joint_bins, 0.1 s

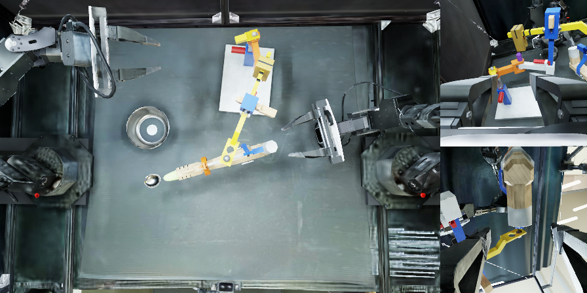R joints -50 9 70 116 86 9, 69 -153 148, -25 97 0, -97 -25 -1, 55. L joints 57 -21 35 -81 50 112, 214 129 309, 5 -96 -28, -96 3 -26, 36. Camera 1 -7 855, 8 2 -100, 0 -100 -2

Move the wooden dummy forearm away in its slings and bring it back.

128 128 128 128 128 128 228 128 127 128 128 128 127 150
